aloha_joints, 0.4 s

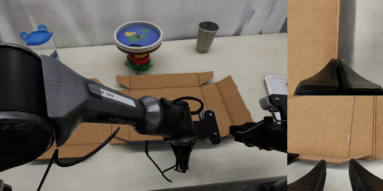R joints 22 31 -5 4 26 19, 153 -225 123, 60 31 -74, 11 -95 -30, 30. L joints -71 115 -65 24 27 3, 173 -86 56, 28 -24 -93, -95 4 -30, 2. Camera -49 37 548, 63 -4 -78, -9 -100 -2
[-1.234, 2.011, -1.139, 0.419, 0.479, 0.050, 0.02, 0.380, 0.550, -0.088, 0.061, 0.455, 0.338, 0.30]

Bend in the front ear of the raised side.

[-1.142, 1.928, -0.993, 0.062, 0.451, 0.408, 0.00, 0.530, 0.852, -0.188, -0.003, 0.476, 0.555, 0.10]
